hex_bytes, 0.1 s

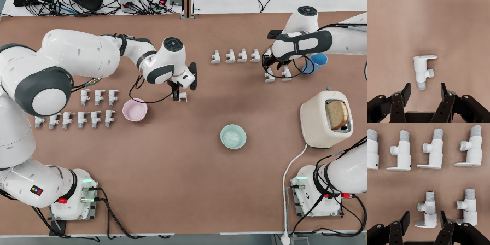R 449 959 659, 1 100 -1, 100 -1 5, 58. L -43 958 514, 0 100 -1, 3 -1 -100, 58. Camera 1025, -1 94 35, 100 1 0

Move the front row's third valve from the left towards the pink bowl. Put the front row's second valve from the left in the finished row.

80080280480080080057D8008018057FE7FF80959E
